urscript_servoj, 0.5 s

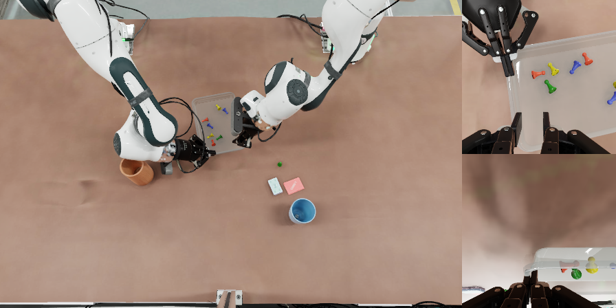R joints 29 41 3 -106 77 135 46, 488 -58 30, -16 73 -67, -98 -21 0, 4. L joints -22 31 -25 -118 -27 163 74, 444 32 76, -2 -47 -88, -100 1 2, 29. Camera 866 32 1037, -35 -2 -94, 0 100 -2
servoj([0.5096, 0.7115, 0.0441, -1.8499, 1.3449, 2.3545, 0.7972]) # right
rq_move(243) # right
servoj([-0.3829, 0.5477, -0.4333, -2.0641, -0.4736, 2.8389, 1.2965]) # left
rq_move(171) # left

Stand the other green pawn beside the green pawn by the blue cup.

rq_move(255) # right
servoj([-0.9310, 0.5838, 0.0304, -1.8284, -0.1046, 2.5460, 0.4568]) # left
rq_move(170) # left
